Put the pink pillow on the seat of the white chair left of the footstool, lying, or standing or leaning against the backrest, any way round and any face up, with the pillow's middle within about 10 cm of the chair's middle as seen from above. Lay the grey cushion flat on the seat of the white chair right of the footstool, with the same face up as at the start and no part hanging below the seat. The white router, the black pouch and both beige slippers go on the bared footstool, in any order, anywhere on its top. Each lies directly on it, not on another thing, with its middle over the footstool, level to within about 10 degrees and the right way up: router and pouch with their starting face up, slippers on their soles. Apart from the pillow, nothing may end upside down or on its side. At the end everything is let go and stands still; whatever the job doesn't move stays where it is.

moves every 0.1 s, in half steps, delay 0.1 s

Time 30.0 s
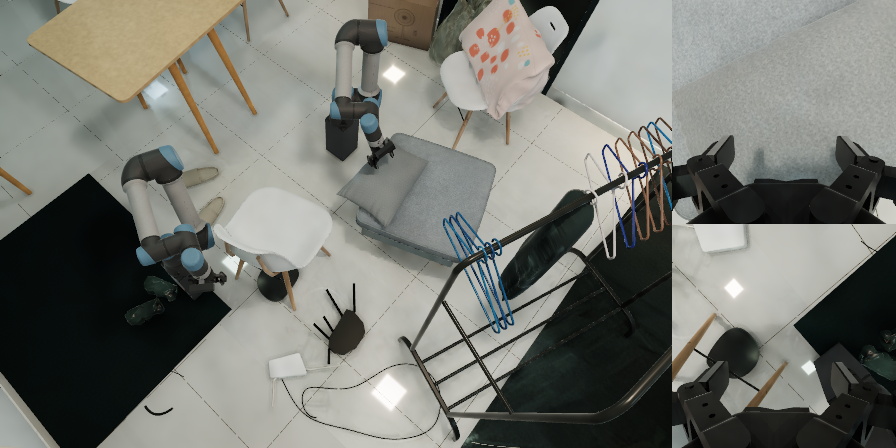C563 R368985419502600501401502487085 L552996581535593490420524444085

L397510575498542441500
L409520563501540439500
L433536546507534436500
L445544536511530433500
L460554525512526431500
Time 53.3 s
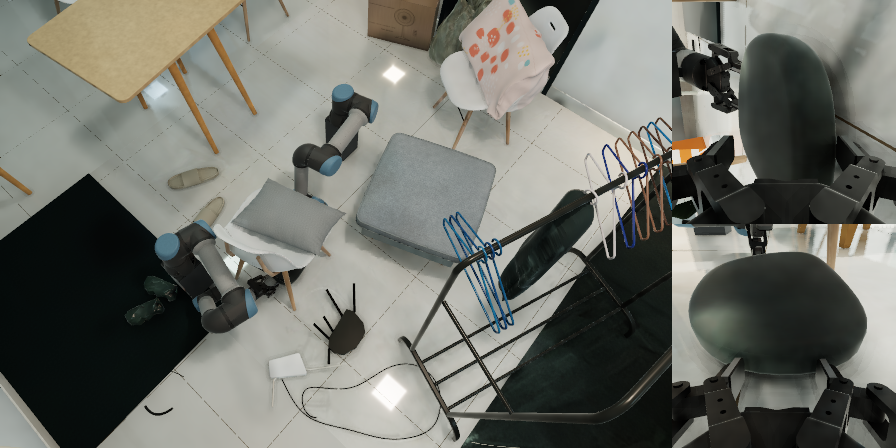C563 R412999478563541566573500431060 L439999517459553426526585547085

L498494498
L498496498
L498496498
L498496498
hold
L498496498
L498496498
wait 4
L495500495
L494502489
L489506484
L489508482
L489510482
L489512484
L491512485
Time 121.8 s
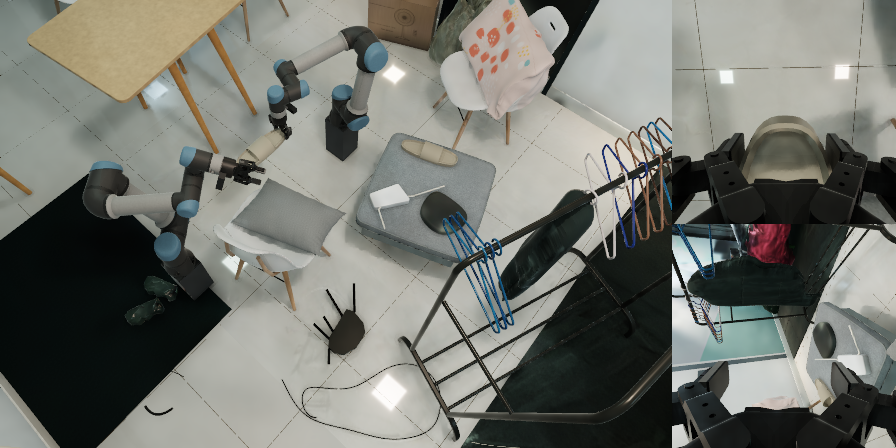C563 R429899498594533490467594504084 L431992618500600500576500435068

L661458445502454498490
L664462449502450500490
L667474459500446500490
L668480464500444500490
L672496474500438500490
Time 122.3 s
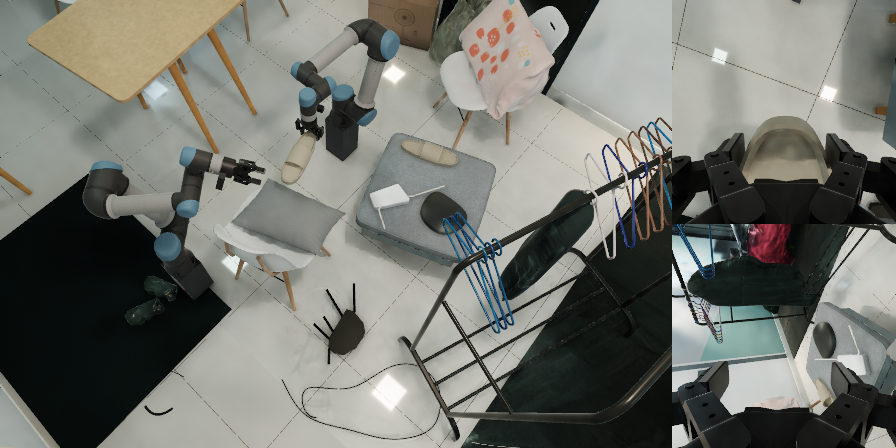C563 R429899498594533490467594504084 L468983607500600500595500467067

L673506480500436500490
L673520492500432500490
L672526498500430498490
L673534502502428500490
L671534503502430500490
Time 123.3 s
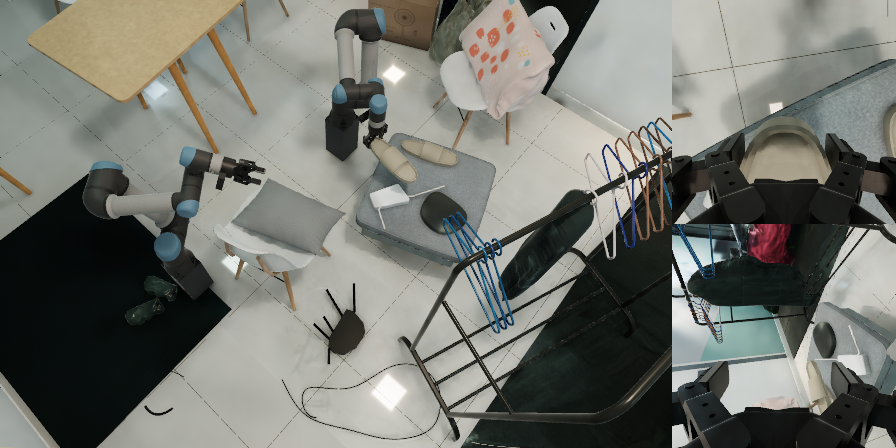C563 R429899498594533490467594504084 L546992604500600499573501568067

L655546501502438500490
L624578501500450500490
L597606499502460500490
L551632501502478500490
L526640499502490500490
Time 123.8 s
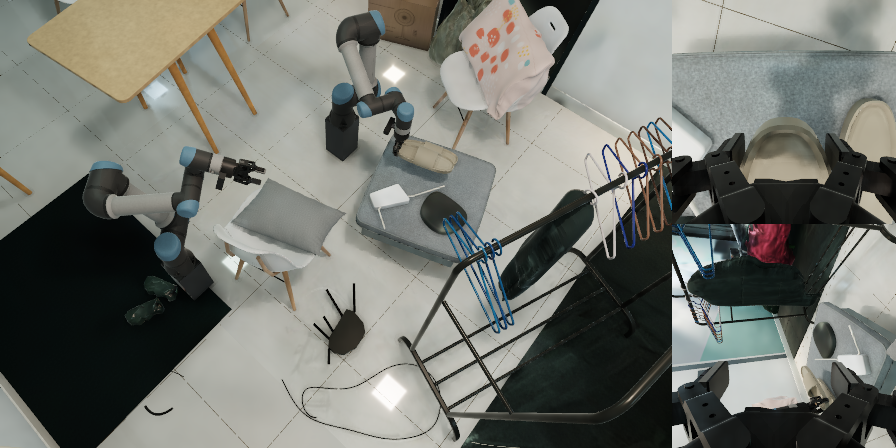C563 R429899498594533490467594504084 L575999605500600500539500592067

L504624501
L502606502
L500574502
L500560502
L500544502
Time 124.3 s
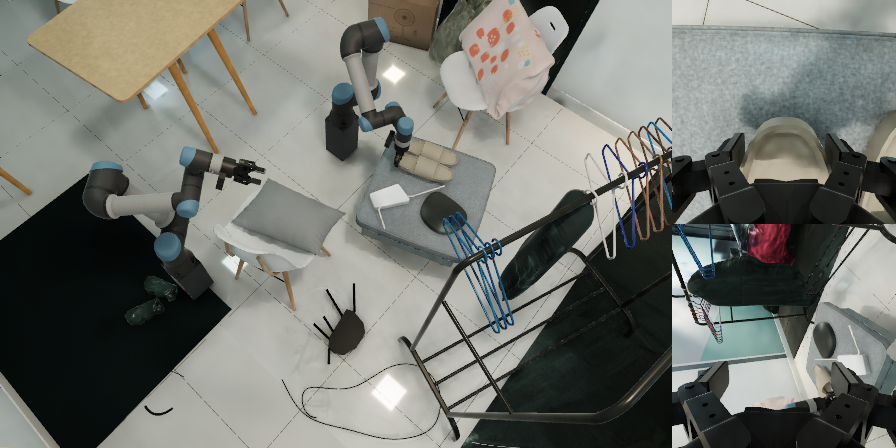C563 R429899498594533490467594504084 L577999605500600499537500593067

L500540502
L500526502
L498516502
L498508502
L500508502
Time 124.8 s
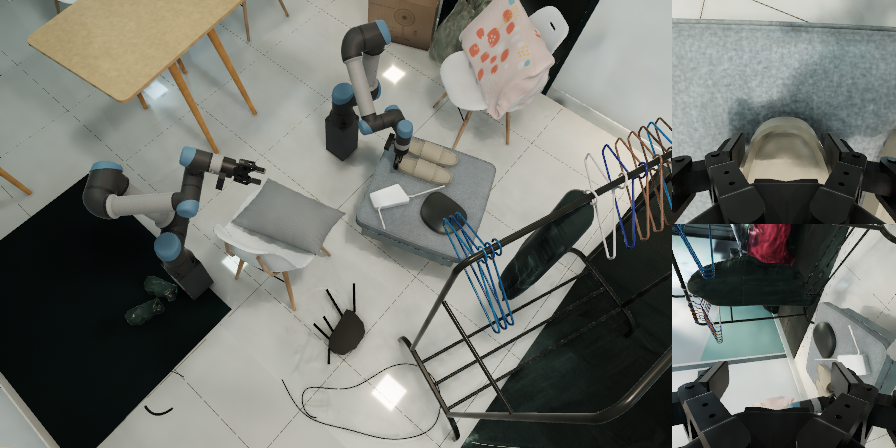C563 R429899498594533490467594504084 L577999605500600499537500593067

L500506500
L500506500
L500504500
hold
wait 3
L500500500500500500518
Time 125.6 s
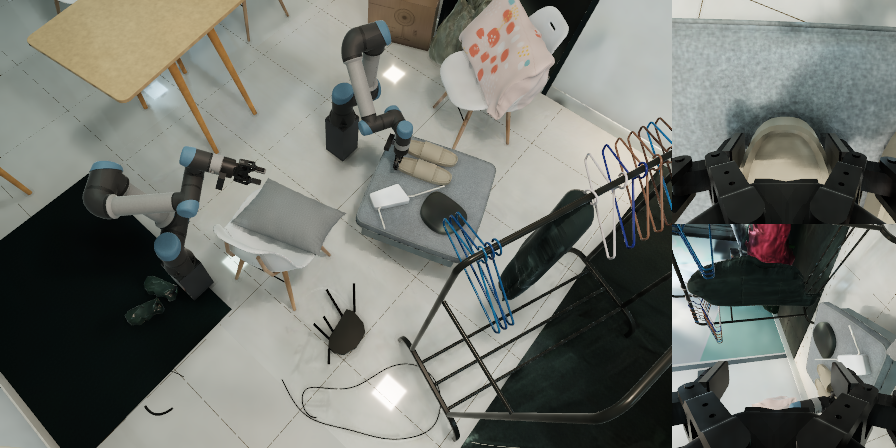C563 R429899498594533490467594504084 L577999605500600500537500593067

L500500500500500500518
L500500500500500500518
L500500500500500500512
hold
hold
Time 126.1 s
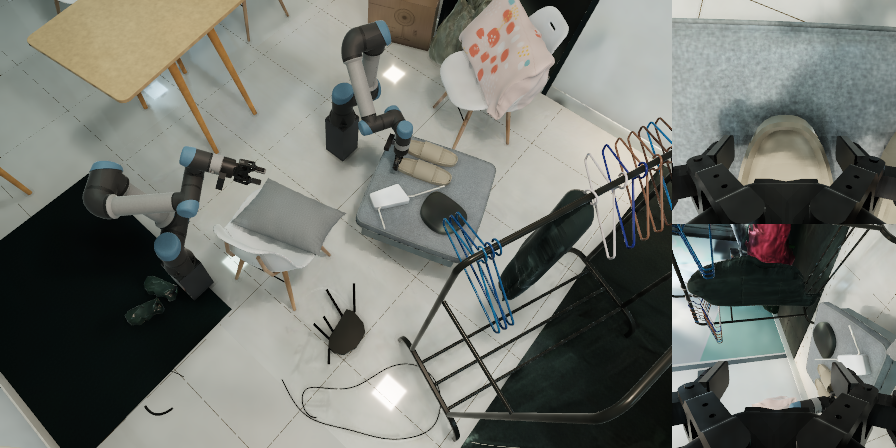C563 R429899498594533490467594504084 L577999605500600500537500593085

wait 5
L500488500
L500476500
L500446500
L500426500
L500390498
L502370498
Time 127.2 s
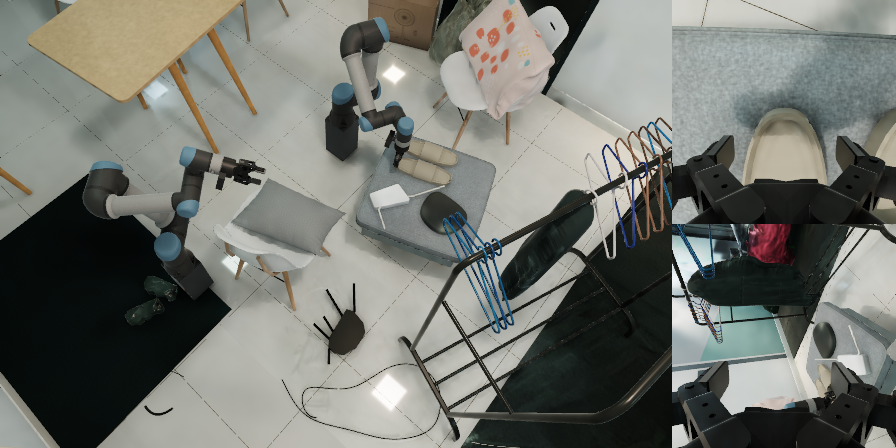C563 R429899498594533490467594504084 L577999605500600501537499593085

L509354482
L519356470
L533368445497500496500
L543378432
L548390416497500494500
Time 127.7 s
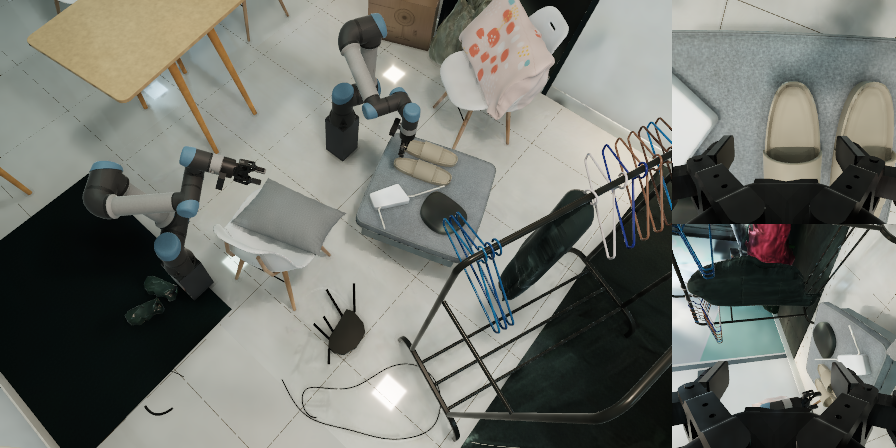C563 R429899498594533490467594504084 L581996598501600500537500593085

L550392414
L547402421497500494500
L546408425
L538426439499500494500
L531438448
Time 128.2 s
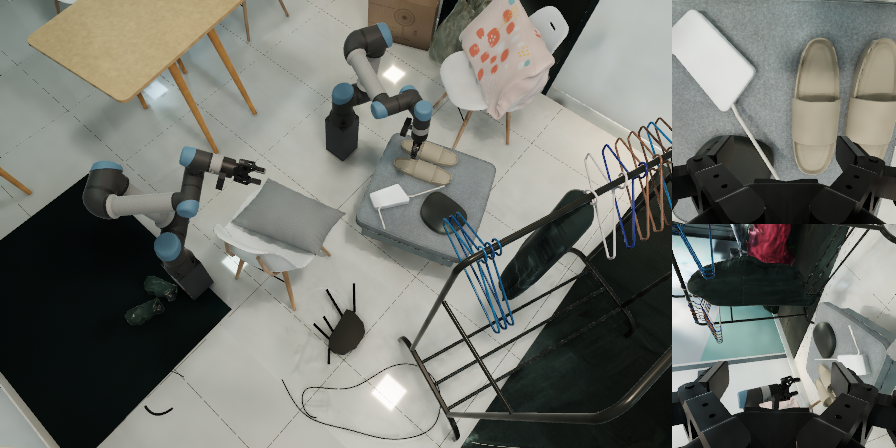C563 R429899498594533490467594504084 L591974580505600498537500593085

L521460468
L514470477
L507486491
L503494495
hold
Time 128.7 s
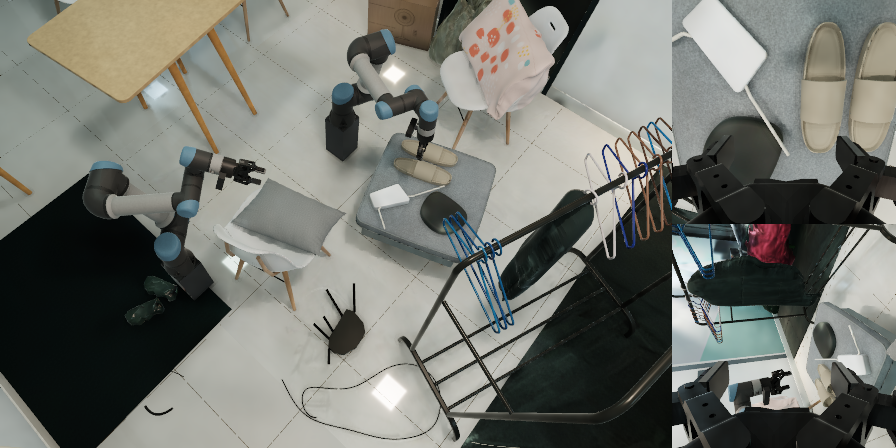C563 R429899498594533490467594504084 L595965573506600498537500593085

hold
hold
hold
hold
hold
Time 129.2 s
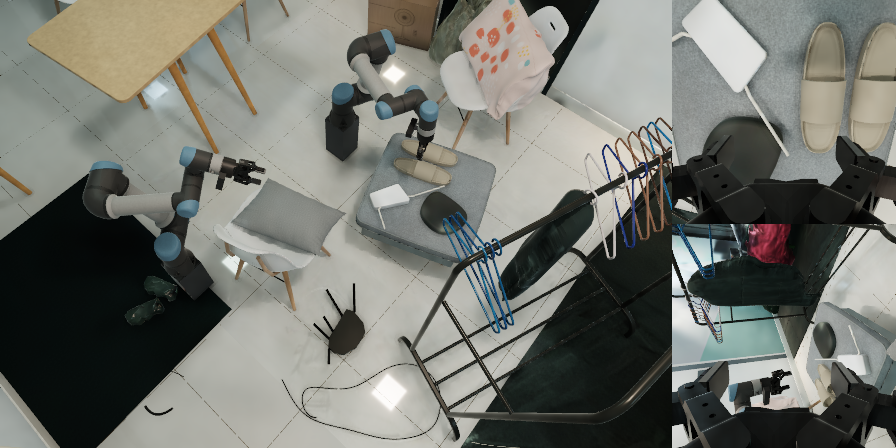C563 R429899498594533490467594504084 L595966573506600498537500593085

hold
hold
hold
hold
hold
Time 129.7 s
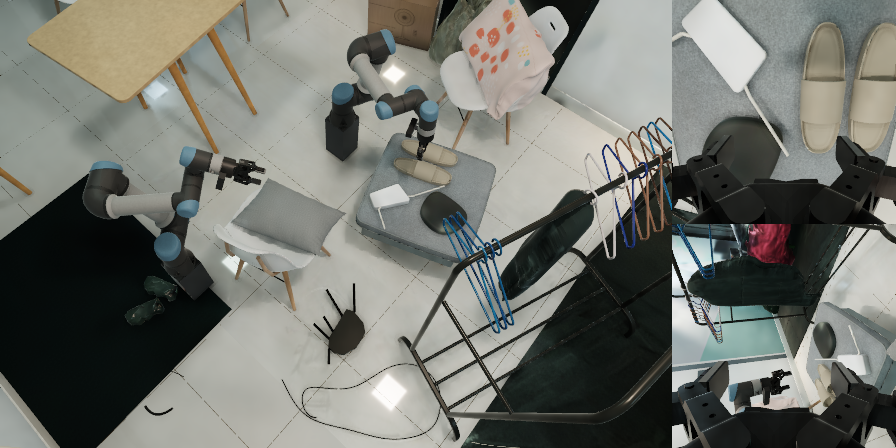C563 R429899498594533490467594504084 L595966573506600498537500593085

hold
hold
hold
hold
hold
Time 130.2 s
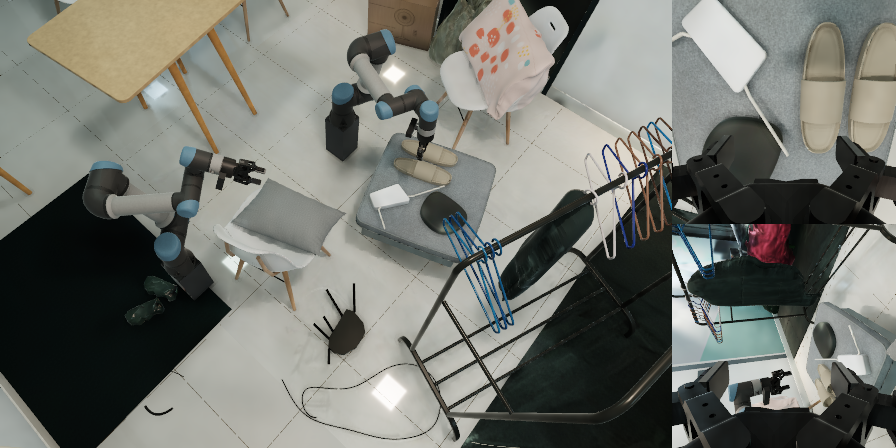C563 R429899498594533490467594504084 L595966573506600498537500593085

done
